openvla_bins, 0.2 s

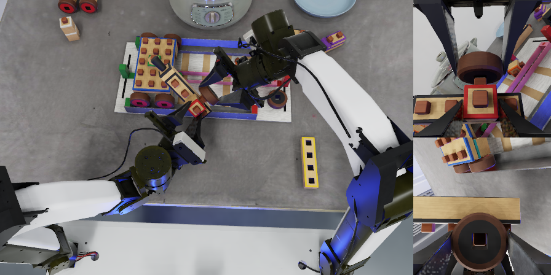R 9 -96 701, -77 27 58, 61 60 52, 51. L -30 -58 704, 41 -80 44, 61 60 52, 31. Camera 795, -1 -35 -94

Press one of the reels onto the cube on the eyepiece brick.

126 129 129 128 128 128 30 128 128 128 128 128 128 0
